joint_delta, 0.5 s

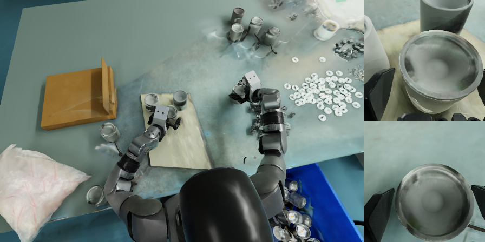R joints -53 -43 1 43 9 44 46, 415 -273 47, 67 26 -69, 35 -94 -2, 81. L joints -42 41 -33 -10 -61 44 16, 360 41 43, 70 -49 -52, -56 -83 2, 81. Camera 30 54 712, 40 -8 -91, -20 -98 0

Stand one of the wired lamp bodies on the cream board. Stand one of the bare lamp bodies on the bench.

R500503505496500500499500 L492502504489501497497500
